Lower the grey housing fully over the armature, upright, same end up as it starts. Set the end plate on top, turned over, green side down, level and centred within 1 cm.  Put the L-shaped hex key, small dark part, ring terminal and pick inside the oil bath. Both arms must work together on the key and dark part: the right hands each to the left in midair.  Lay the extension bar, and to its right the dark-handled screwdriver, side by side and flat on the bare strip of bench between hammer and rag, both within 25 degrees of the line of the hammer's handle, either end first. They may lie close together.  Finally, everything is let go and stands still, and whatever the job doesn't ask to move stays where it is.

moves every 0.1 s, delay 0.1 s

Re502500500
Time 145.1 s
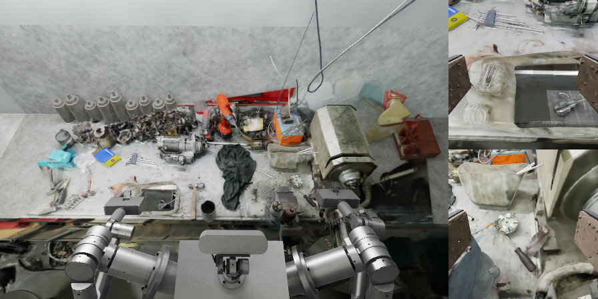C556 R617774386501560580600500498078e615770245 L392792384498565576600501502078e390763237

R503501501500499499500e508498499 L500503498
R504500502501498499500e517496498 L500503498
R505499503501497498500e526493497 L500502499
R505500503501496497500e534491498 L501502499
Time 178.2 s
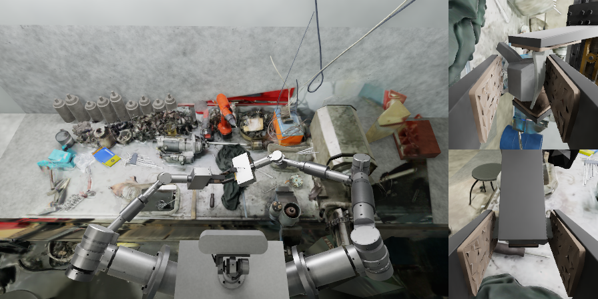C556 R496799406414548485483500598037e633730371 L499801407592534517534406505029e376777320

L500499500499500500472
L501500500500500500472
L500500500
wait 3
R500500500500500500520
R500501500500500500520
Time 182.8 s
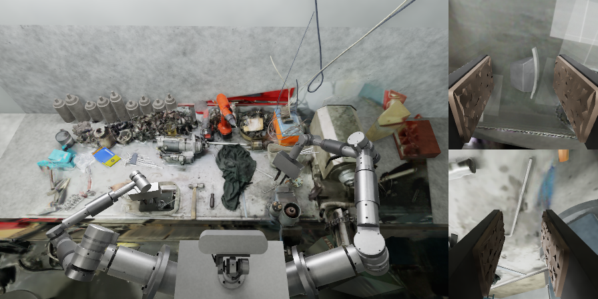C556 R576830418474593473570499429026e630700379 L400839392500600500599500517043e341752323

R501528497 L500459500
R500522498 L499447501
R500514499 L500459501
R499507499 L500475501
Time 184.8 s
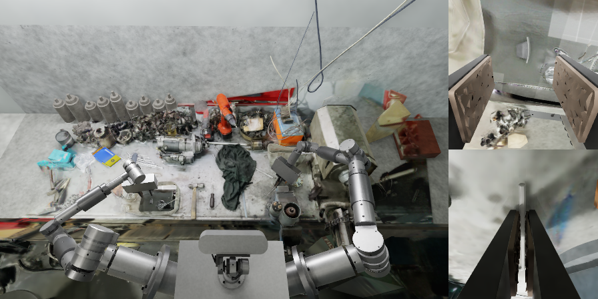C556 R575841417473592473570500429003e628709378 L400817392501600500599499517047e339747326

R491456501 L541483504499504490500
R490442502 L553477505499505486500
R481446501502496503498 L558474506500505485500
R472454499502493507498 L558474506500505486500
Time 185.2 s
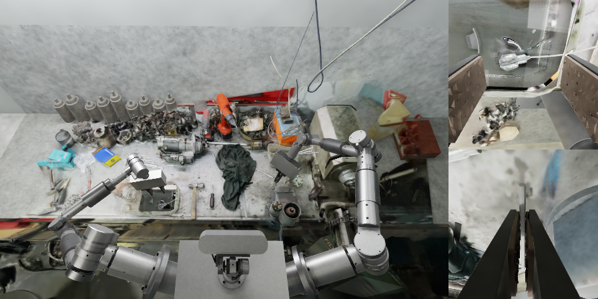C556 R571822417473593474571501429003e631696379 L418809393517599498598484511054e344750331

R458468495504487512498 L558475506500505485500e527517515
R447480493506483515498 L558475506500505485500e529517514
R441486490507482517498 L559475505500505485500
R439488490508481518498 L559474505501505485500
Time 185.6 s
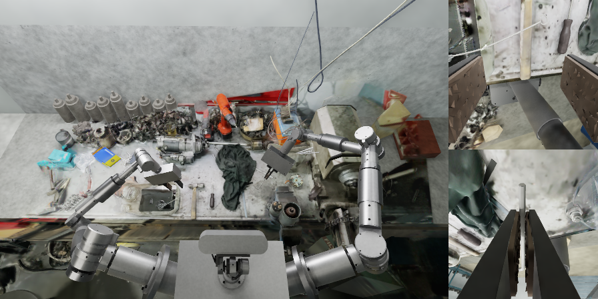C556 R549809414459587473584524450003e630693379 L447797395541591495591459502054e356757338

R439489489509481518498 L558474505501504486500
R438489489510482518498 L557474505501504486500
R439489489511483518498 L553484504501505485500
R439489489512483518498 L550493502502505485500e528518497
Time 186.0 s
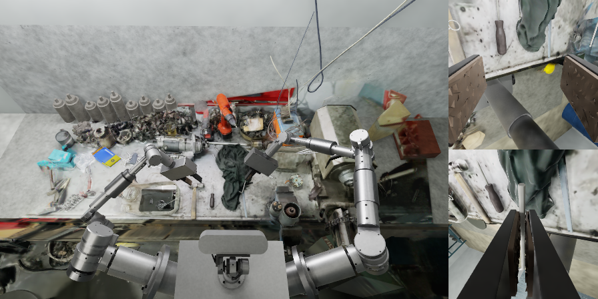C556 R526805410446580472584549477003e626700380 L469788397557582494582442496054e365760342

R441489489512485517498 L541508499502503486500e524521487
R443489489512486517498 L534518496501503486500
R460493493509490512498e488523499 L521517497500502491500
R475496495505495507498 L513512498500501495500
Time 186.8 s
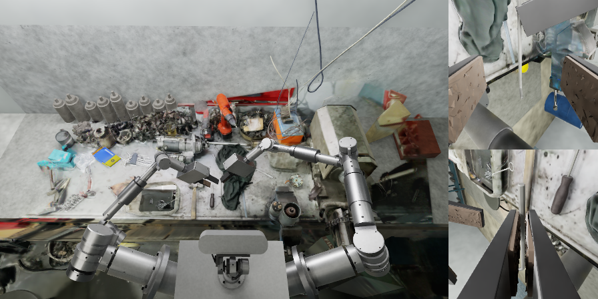C556 R497800405432567472567573511003e618712380 L487793397574566492565425490054e375769336

hold
L503503500500500500472
L507506500500500500472
L512512499500500500490
L516516498
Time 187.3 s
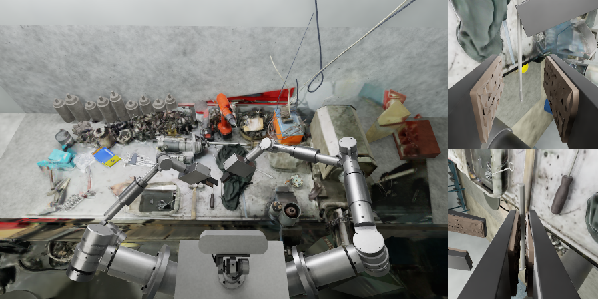C556 R497800405432567472567573511003e618712380 L489795397575566492565425490028e377770336

L517516497
L516515498
L511510499
L506505499
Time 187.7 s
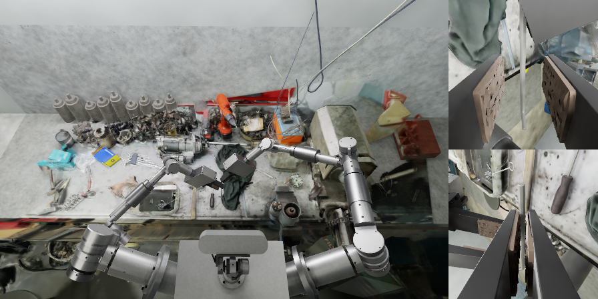C556 R497800405432567472567573511003e618712380 L496802396574566491566425490027e381772335

L503502499500500500473
L501501500500500500473
L500500500500500500493
hold
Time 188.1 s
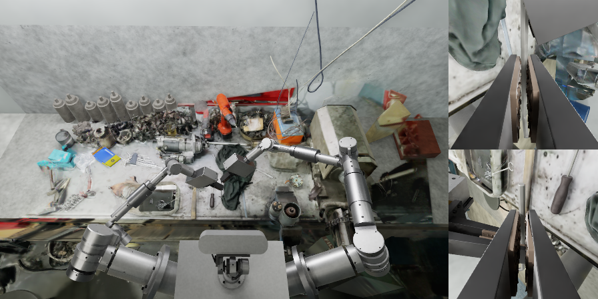C556 R497800405432568472568573511003e618712380 L497803396574566491566425490003e382772335

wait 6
R500500500500500500518
R500501500500500500518
R500500500500500500506
hold
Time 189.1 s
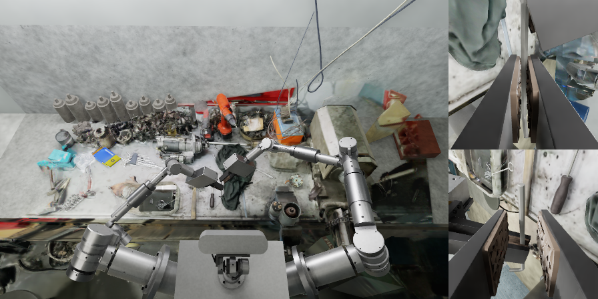C556 R497801405432568472568573511020e618712380 L497803396574566491566425490003e381772335

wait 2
R509491503 L486490502501501500497
R518482507 L472479503
R535485512505497498540 L454490505510509507497
R548490513509493496540 L441504506519518514497
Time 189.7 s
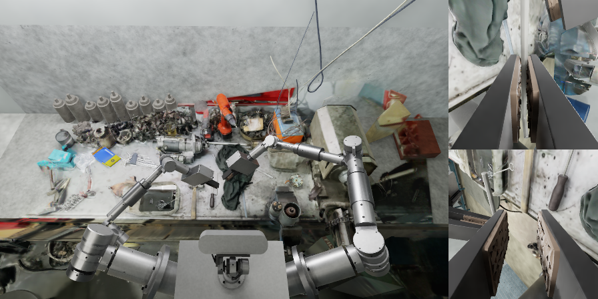C556 R503796406432568472568573513030e623709380 L489799396573568491566427484003e377770336

R554503513513490494538 L436511507521521516497
R557514511516487492518 L435514506520523517497
R558517510516486492500 L435514506518525518497
R559518509515485491500 L435514506517527518497e476481503
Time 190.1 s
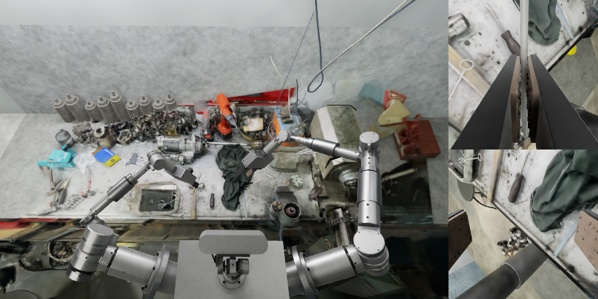C556 R526798411443579477569561539078e633700378 L462804399552585493568455442003e363761339

R559517509514485490500 L435514506515528518497e478482502
R559516510514484491500 L436514505512528518497
R558516510513484490500 L436514506510528519497
R558517509512484489500 L436514506508529519497
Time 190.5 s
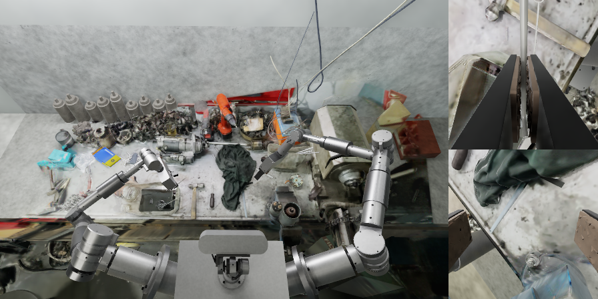C556 R551806415460590484563540566078e641694375 L434810401524597497542487410003e352752340

R558517509511483490500 L446519505505524515497
R559517510510483489500 L455525503503518512497
R559516510509482488500e506488496 L471534501501511508497
R558516509508482489500 L484541500500504503497
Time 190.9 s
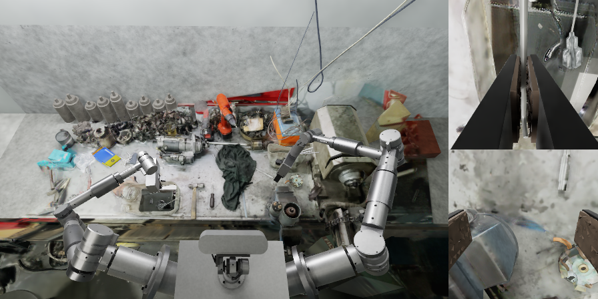C556 R577813419479597491547518587078e646690372 L413819403502600500511500401003e346745340

R555516509507483489500 L490543499e505516487
R552515508506484489500 L493543498e507518488
R536510505504489492500 L497531497
R523506503502493495500 L498519498
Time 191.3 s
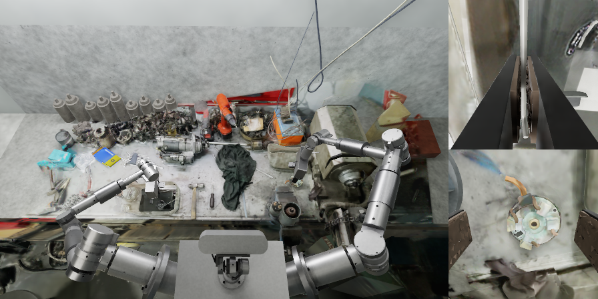C556 R599820422497600498525503597078e648687371 L408837403500600500509500400003e347750336

R510503502501497498500 L499509499
R502501501
hold
hold
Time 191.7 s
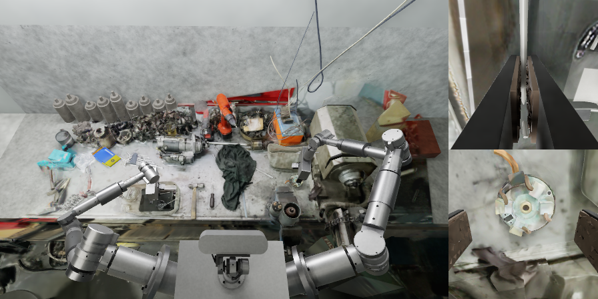C556 R603821423500600499521501598078e649687371 L408840403500600500509500400003e348751335

R501505500 L500500500500500500517
R501511500500501500500 L500500500500500500517
R501520500500504500500 L500486500500500500506
R501527500500505500500 L500473500
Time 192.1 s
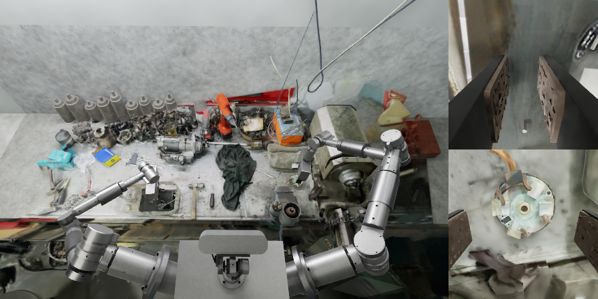C556 R603824424499600499523501597078e648689371 L408839403500600500508500400020e348751335

R501525499 L499458501
R501520499500502500500 L499447501
R500515500 L500459502
R500513499 L500475502
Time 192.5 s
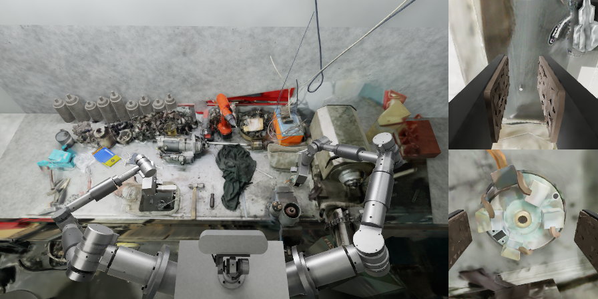C556 R604833424499600499527501596078e646695372 L408822403501600500508500400020e345746337

R500509499 L500489501
R500505500 L499498500
R500502501500500500460
R500501500500500500460
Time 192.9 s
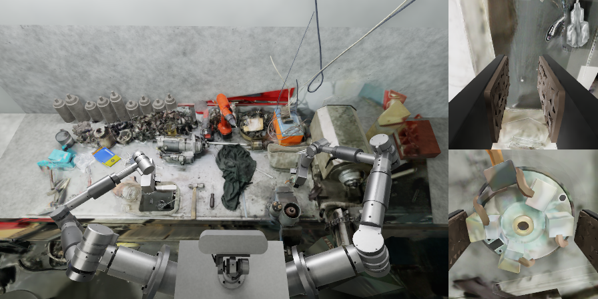C556 R604837424500600499528501596070e645698373 L407818403500600500508500400020e344745338

R500500499500499500460
R500500499500500500460
R500500500500500500460
hold
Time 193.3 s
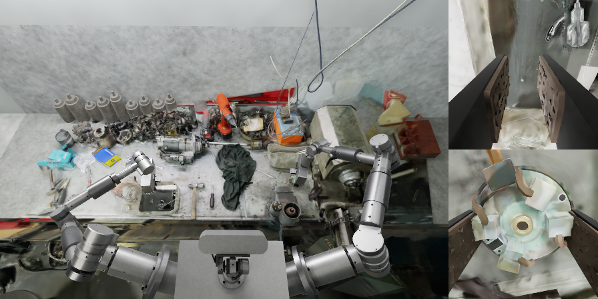C556 R604837424500600499527501596062e645697373 L407817403500600500508500400020e344745338

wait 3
R498488500 L514494499502500493534
R497475500 L527489498503499485534
R494457502 L542482497504499474515
R491443502 L555477496505499466500
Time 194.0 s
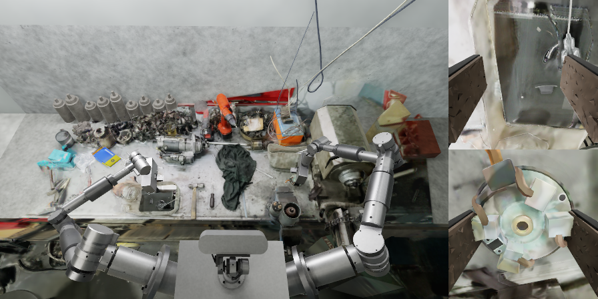C556 R603830423500600499527501596062e646693372 L416813403517598504509502400054e342747333

R486442501500499502490 L558476494505498465500
R482445500500499504490 L558476494505498464500
R469457496499497512490 L558476494504498464500e522538458
R458468492498495518490 L558475495504498464500e532541461
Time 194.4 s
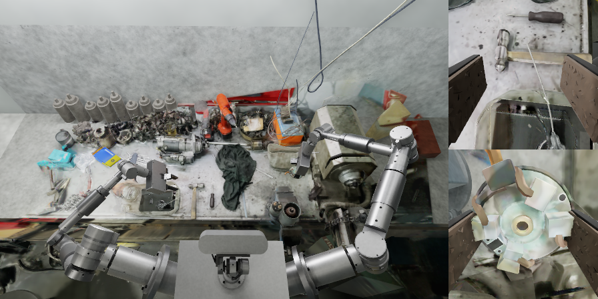C556 R595807422494600498524503597062e650680368 L442802401565575511511505401054e344757317

R450477488497494522490 L560474495504498464500
R444482487497493526490 L559474495503498464500
R442484486498494527490 L556475496503499463500
R443484486498494526490e509524497 L554476498504499463500
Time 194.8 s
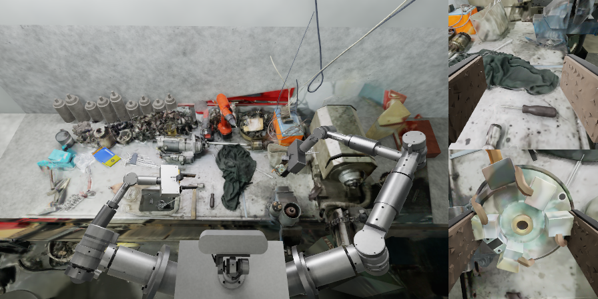C556 R572796417460591492510513599062e657684365 L468790399595529516515505401054e362774303

R443484486499494527490e505529498 L548479502503500465500
R443484486499495527490 L542482505503500466500
R442484485500496527490 L530486505502500475500e555511508
R442484485501496527490 L520491503501501485500
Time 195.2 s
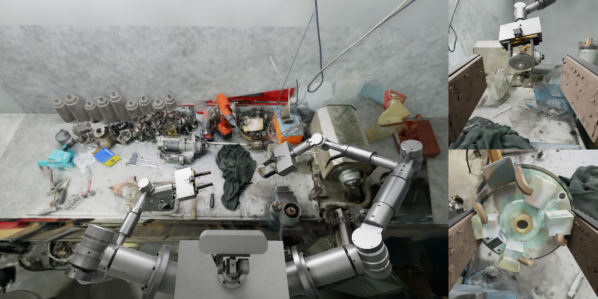C556 R547789412427568487495514599062e659699364 L486783400596479517517502402054e388784300

R443484485500496527490 L509495502501500493500
R442484485501496528490e486576489 L502497501
R444484486501498527490e479580484
R448485486501499525490
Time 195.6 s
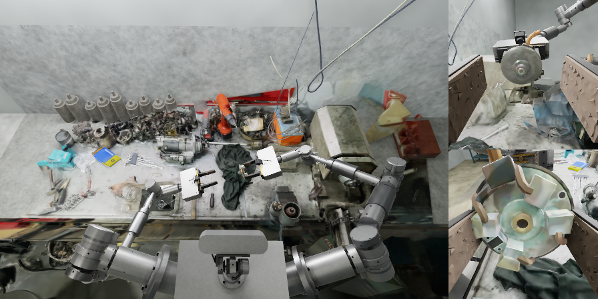C556 R521781406407533483484506599062e655724361 L490781400594469516517501401054e396785302

R463489490501499517490
R476493494500499511490e479539487
R489496498500500506490e488525490
R497500498
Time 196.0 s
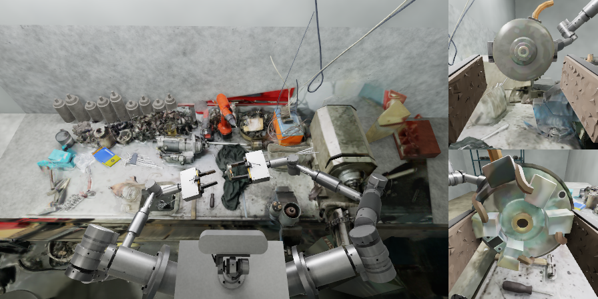C556 R507777403402511482482500598062e645744356 L490781400594469516517501401054e396785302

hold
hold
hold
hold
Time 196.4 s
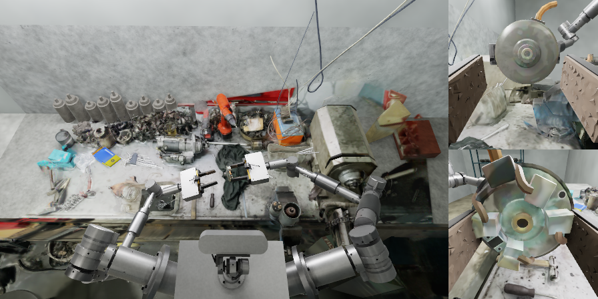C556 R507777402402510482482501598062e645746355 L490781400594469516517501401054e396785302

hold
L506498500500500500478
L511496501500500500478
L518494502500500500493
L524491502
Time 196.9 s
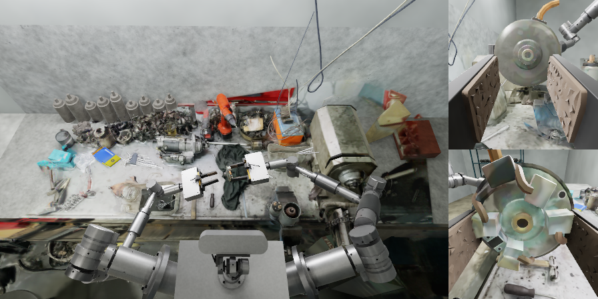C556 R507777402402510482482501598062e645746355 L492780401594469517518501402033e397785303

L522492501500500500491
L518494501500500500491
L511496501
L506497501
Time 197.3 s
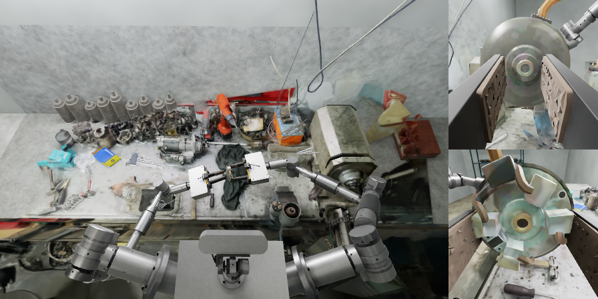C556 R507777402402510482482501598062e645746355 L501778401594470517518501402024e401785304

L502499501500500500476
L501500500500500500476
L500500500500500500480
L500500500500500500480
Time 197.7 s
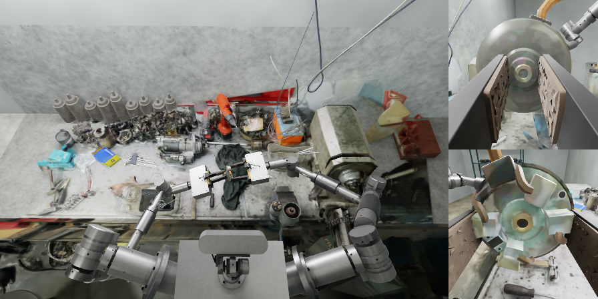C556 R507777402402510483483501598062e645746355 L502777402594470516518501402020e402785304

L500500500500500500480
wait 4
R500500500500500500517
R500500500500500500517
R500500500500500500510
hold
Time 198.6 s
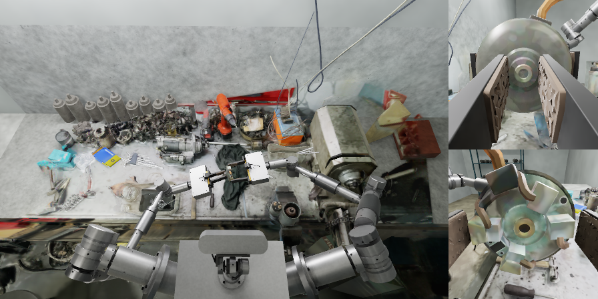C556 R507777402402510482482501598079e645746355 L502778402594470517518501402020e401785304

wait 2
R513499503 L492502499
R525497505 L483506497
R537506511498501492471 L485505493500503503490
R545516515496503485471e525483494 L490502489499505507490
